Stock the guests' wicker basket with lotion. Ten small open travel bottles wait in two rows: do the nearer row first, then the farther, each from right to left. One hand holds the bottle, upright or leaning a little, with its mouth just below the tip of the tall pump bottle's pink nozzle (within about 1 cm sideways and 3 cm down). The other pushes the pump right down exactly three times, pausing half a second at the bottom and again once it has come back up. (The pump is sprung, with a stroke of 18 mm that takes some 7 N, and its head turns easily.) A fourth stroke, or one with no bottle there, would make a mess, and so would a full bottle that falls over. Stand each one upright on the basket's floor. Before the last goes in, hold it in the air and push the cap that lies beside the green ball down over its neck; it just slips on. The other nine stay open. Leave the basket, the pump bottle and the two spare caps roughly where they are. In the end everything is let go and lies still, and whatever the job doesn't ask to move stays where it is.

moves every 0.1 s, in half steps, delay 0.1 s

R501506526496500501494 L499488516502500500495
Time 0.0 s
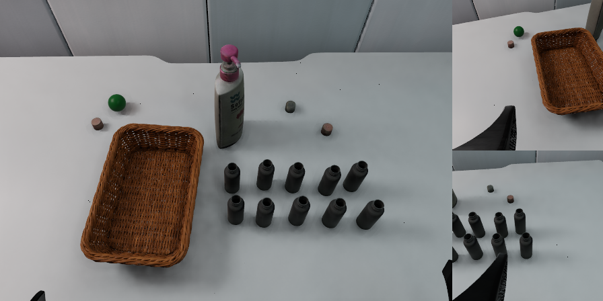C557 R578606279502545589599509494100 L436607273506553585599509487100

R503510554492500502494 L501476533502498500495
R505528593486500501486 L501458561504498499489
R509544619484502501488 L501444582508498498491
R506568627482500502482 L501438602511498496486
R504586626482498502487 L500436615514496497490
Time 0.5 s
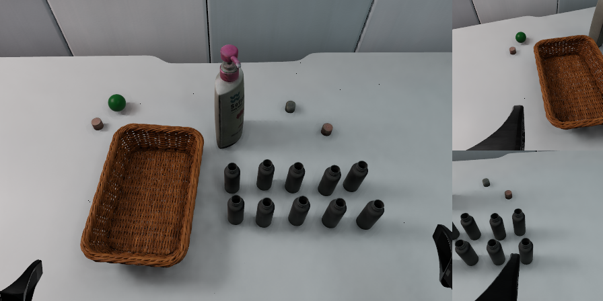C557 R579613297501555584599509492076 L437602284506553585599509488083

R488604609483492497482 L502444618514496497487
R477616595483484495487 L504450618514498497491
R465618569484478491484 L519458619517502492485
R463616549486472484490 L530462620518504490489
R467592527491474486491 L546464619523508485484
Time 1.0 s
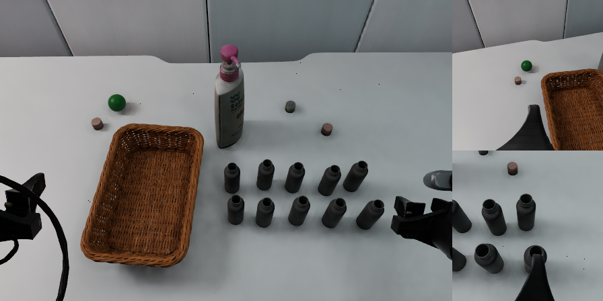C557 R575638314495567574600506501049 L438595308507548588599507489061

R474570514493478487495 L555464617529510482488
R485538507496486491500 L566464611535516482483
R493518504499492494500 L576462607537520484488
R496508501 L583464601538520488484
R498506500 L584466597538520488489
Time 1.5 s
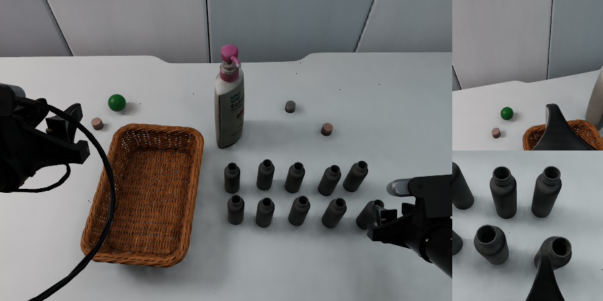C557 R572647316493571571600501510044 L451591331520529594598501479034

R498506498 L585464594536524488487
R498506498 L589466592534528485492
R500504498 L595464584527540484491
L600466577521550483494
L595470570513556485493
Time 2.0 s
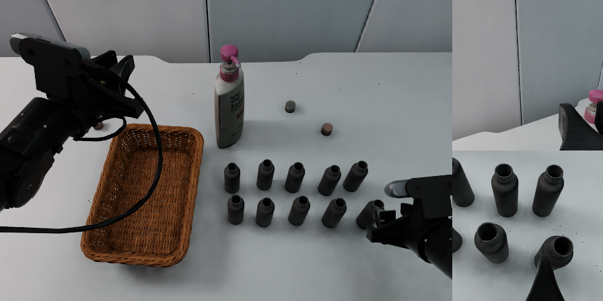C557 R572647316492571570599500511044 L470589350542510590591500458017

L587476565507558486495
L580480559502560489494
L575482554499560494500
L569484547498558500500
L564488544497556505500
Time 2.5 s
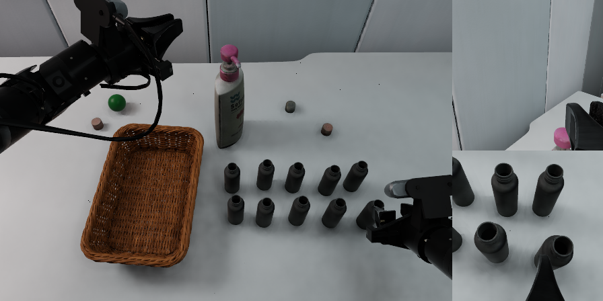C557 R572647316492571570599500511044 L486585365574505567567498426009

L552490534497548507500
L541494528498540509500
L528494519500528508500
L521494514499520506500
L510496508500510502500
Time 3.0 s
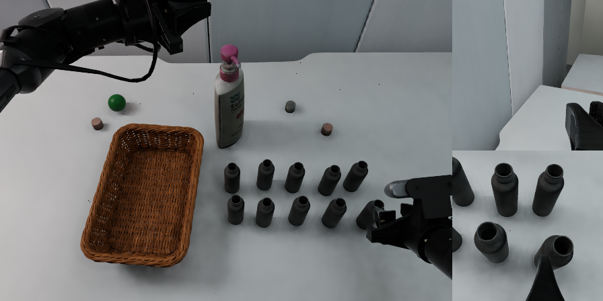C557 R572647316492571570599500511044 L495585371589510545545501411009

L505496503
L500496502
L500494502
L500494502
L500494502
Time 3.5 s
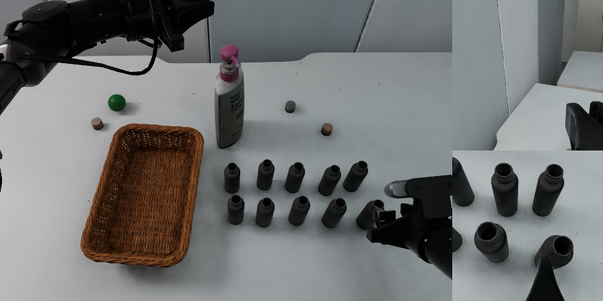C557 R572647316492571570599500511044 L496585372590511543543502410009

L500496500
hold
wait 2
R497518515
R494536530
R491550537
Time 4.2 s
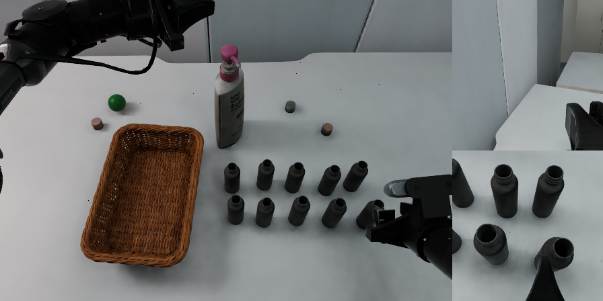C557 R571650318493571570599500511044 L496585371590511543543501410009

R493558536504498501500
R495552526
R495544515
R496524509
R499510506
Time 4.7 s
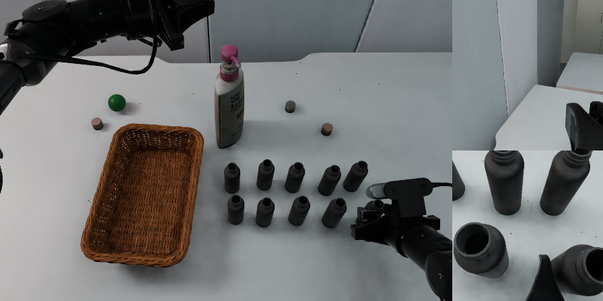C557 R570661322492571570599499512044 L496584371590510543543501410009

hold
hold
hold
hold
R500500498500500500478
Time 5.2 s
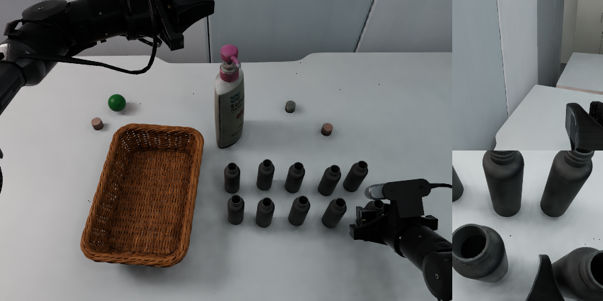C557 R570661323492570571599500512044 L496584372590510543543501410009

R500500498500500500478
R500500500500500500490
R500500500500500500493
R500500500500500500493
R500500500500500500493
R500476500498502500490
R500454500
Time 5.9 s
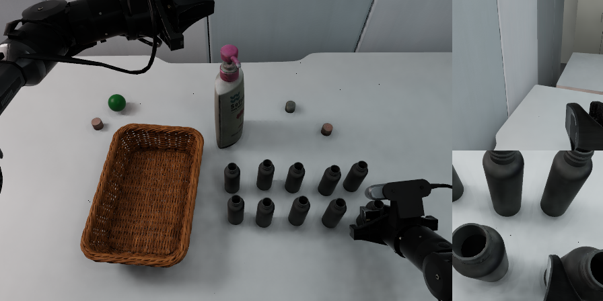C557 R570661322492571570599500512030 L496584372590510543543501410009

R496414503495502503490
R493382508495502505504
R471374518493492506500
R452380526491482506490
R416396548491464506490
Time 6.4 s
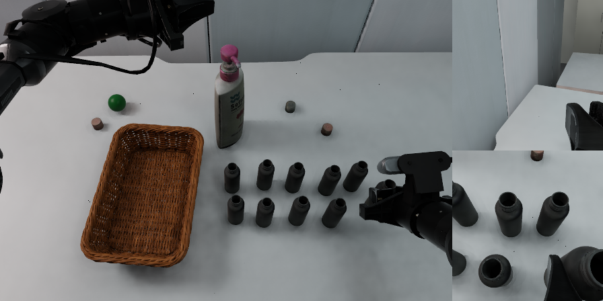C557 R568641325489573567599503513030 L496584372590510543543501410009

R387406565491452506504
R363426578491444506500 L509520506
R356444584491442504490 L519542510
R350466585491444504490 L530568516
R348480585491446504504 L539586518
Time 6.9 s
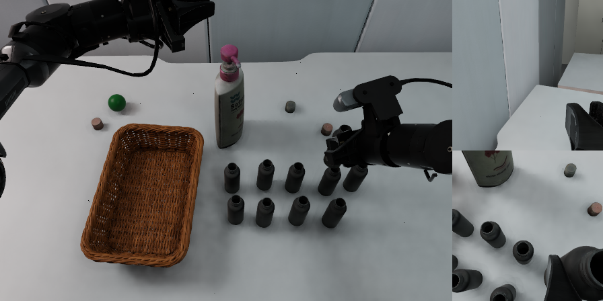C557 R542627343465576555588508546030 L496589373590509543543501410009

R350494585491450504500 L542588516
R352502584490452502490 L537582513
R372498570494462501490 L526566509
R391492556496470501504 L517552505
R416484540498482502500 L511532502
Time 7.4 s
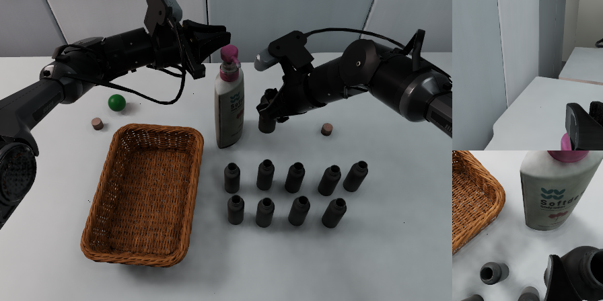C557 R515629361451578537572512569030 L502604376590510543543501410009

R431480533498488502490 L508516498
R459482517 L509506496
R478486505500496500504 L509504494
R489488496 L509506494
R493488495500498500490 L509506494
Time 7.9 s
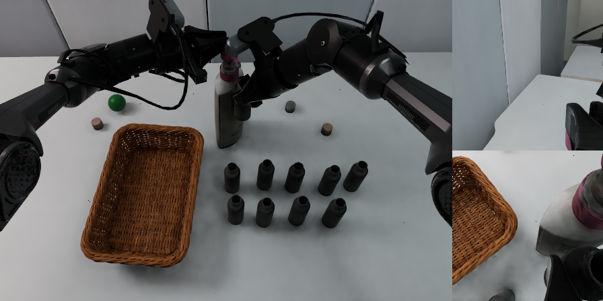C557 R507628366449579535569513571030 L502606376589510544544501410009

R491486498 L507504494
R491486498 L505502497
R493488497
R497494496
hold
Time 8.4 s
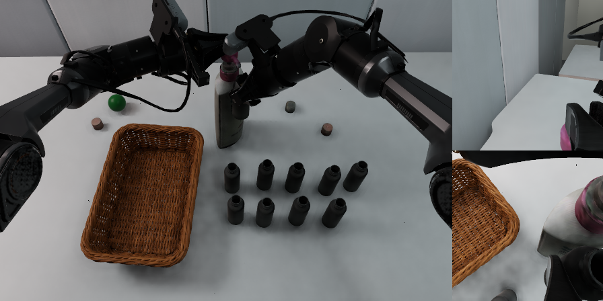C557 R506627365449579534568513572030 L503606375590510543543501410009

hold
hold
L496536503495498505500
L495572503488498509500
L493598504484496512500
L491618504481496514500
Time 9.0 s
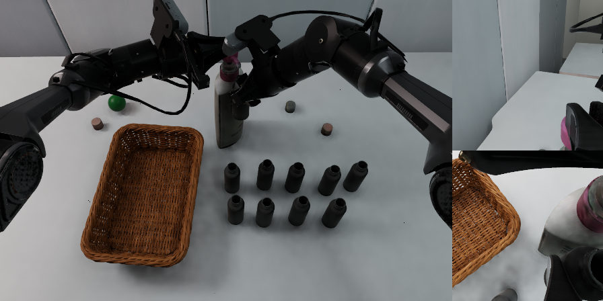C557 R506627365449579534568513572030 L503608375589511543544500410009

L491640504477496519500
L491658504474496522500
L489652504476496521500
L488642502478496521500
L488638502478496523500
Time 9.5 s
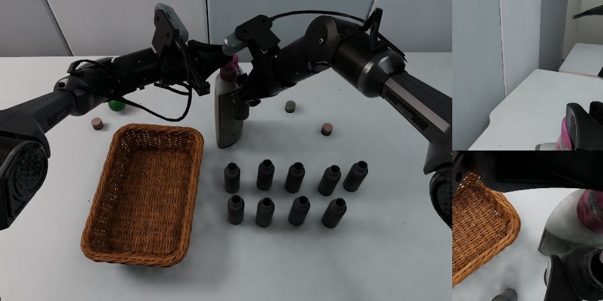C557 R506627365449579534568513572030 L503613376590510543544498410009

L489636504476494523500
L489636504476494523500
L489636504476494523500
L488636502476494523500
L488636502476496523500
L488636502476496523500
L488636502476494523500
L492584502485496517500
L496530501492500512500
L500484500499502506500
L502440498506502501500
L502450498506502501500
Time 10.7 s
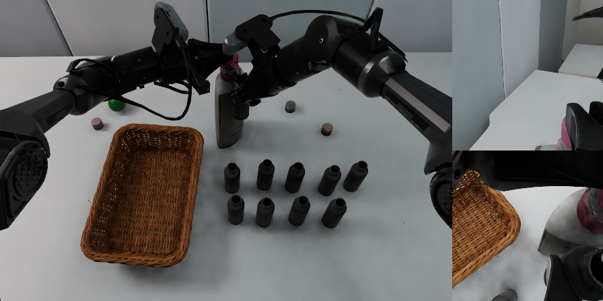C557 R507627365449579534568513572030 L503608376590509543543499410009

L500482500
hold
hold
L500496500
L500496500
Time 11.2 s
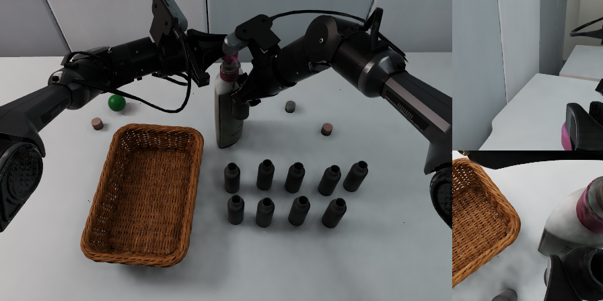C557 R507627365449579534568513572030 L503607376590510543543500410009

L498530500497500505500
L495568503489498508500
L493598504486496511500
L491618504482496514500
L489640504479494517500
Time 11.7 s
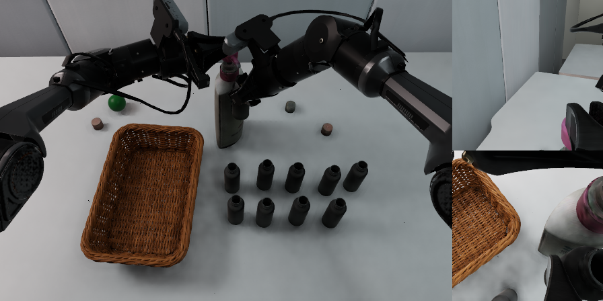C557 R507627365449579534568513572030 L503608376590510543543500410009

L488660502474494522500
L488656502474494522500
L488642502475494519500
L488640502478494521500
L488636502478494521500
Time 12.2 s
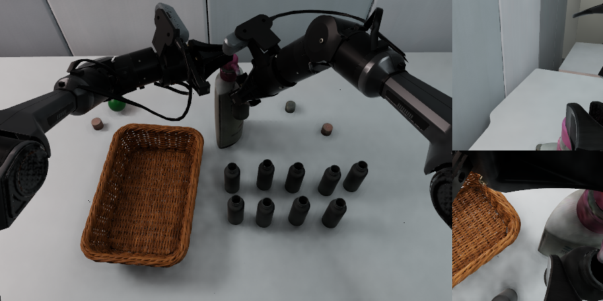C557 R507627365449579534568513572030 L503613376590511543544498410009

L488636502476494521500
L488636502476494521500
L488636502476494521500
L488636502476494523500
L492584500485496515500
L496530499492498510500
L500486498501500504500
L504442497506502499500
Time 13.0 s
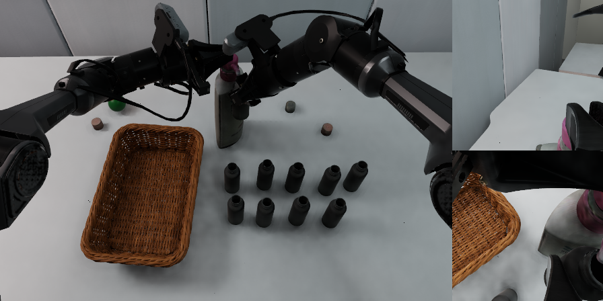C557 R507627365449579534568513572030 L503612376589511543544498410009

L502452498506502499500
L500484498
hold
hold
hold
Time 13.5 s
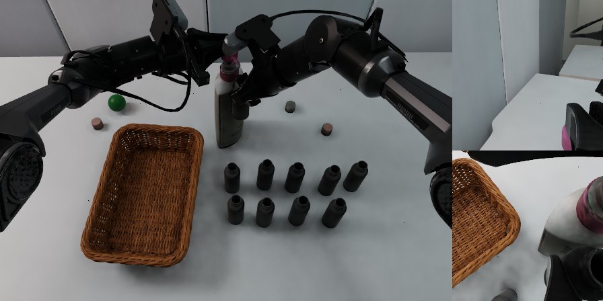C557 R507627365449579534568513572030 L503607376590510543543501410009

hold
L498536500495500505500
L494572501489498508500
L492600502484496512500
L491618504482496514500
L491640504479494517500
L491658504475496519500
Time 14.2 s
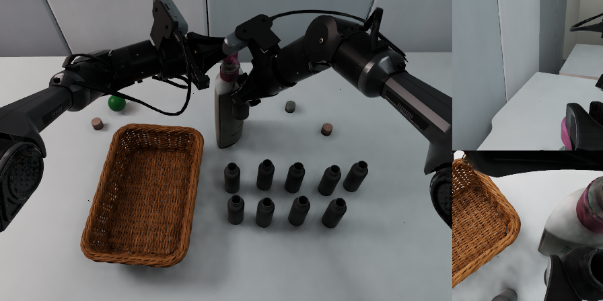C557 R507627365449579534568513572030 L503610376589511543544499410009

L491656504474496520500
L490646502475496519500
L490640502476494521500
L490640502478494521500
L490638502478494521500
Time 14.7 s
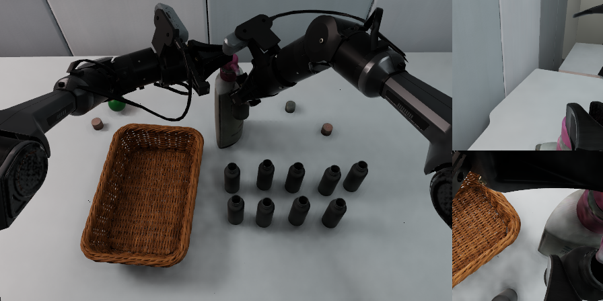C557 R507627365449579534568513572030 L503613376589511543544498410009

L490636502478496521500
L490636502476496523500
L490636502476494521500
L492584502485496515500
L498532498494500509500
L500486498501502504500
L504440497508502498500
L504452499506502499500
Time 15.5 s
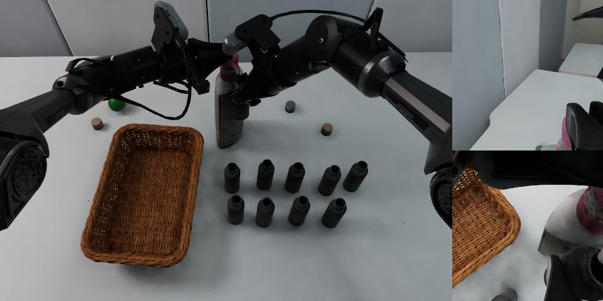C557 R507627365449579534568513572030 L503608376590510543543500410009

L502486500
L500504500
hold
hold
hold
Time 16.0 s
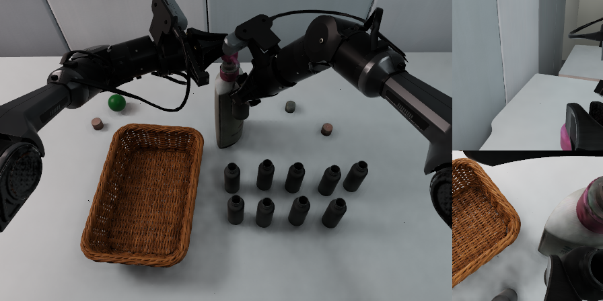C557 R507627365449579534568513572030 L503606375590510543543500410009

R514504479 L487462495498500502500
R529510455 L473424487499502504500
R501518416504500501490 L461394482499502506500
R465522391509502502490 L455382481499500506500
R414524391513498503490 L460406486
R377522399513496505490 L469432488497500505500
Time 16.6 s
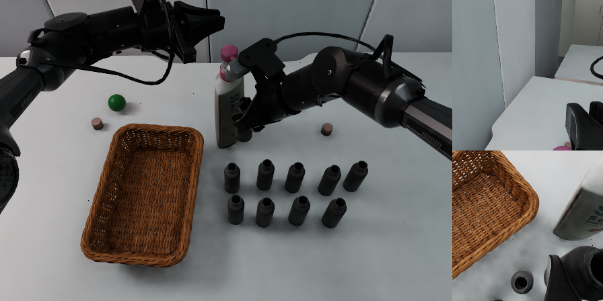C557 R503629348448577536568511573030 L498589372590514542542501409009

R357524451515494503490 L480464494
R348524495515494503490 L489484496
R343526541515496503504 L493492497
R347528569513498503500 L495494497
R359534579511502504490 L494492499
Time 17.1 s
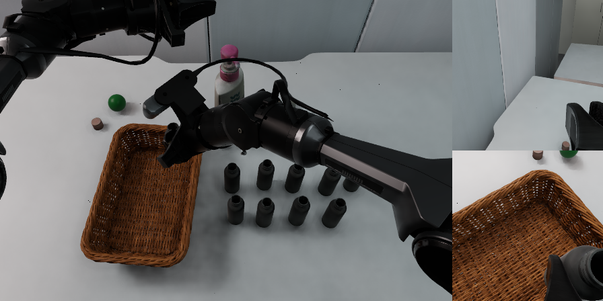C557 R470633346444572541563505577030 L496585372590517541542500409009

R371542574511504502490 L494492499
R411574552506504499490 L496494499
R443600528 L498496498
R474608512
R488598509
